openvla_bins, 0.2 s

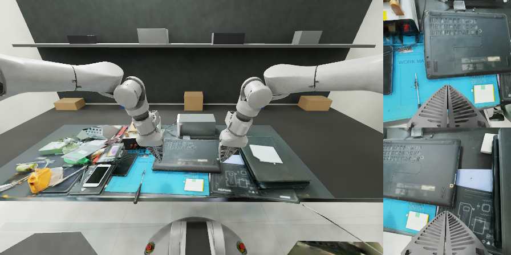R 138 140 690, -17 74 65, 98 10 14, 0. L -139 137 694, 15 74 65, 98 -5 -17, 0. Base. Camera 580, 0 -87 -50

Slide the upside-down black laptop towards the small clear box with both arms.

121 131 131 129 126 132 0 126 132 132 129 130 124 0 128 128 128
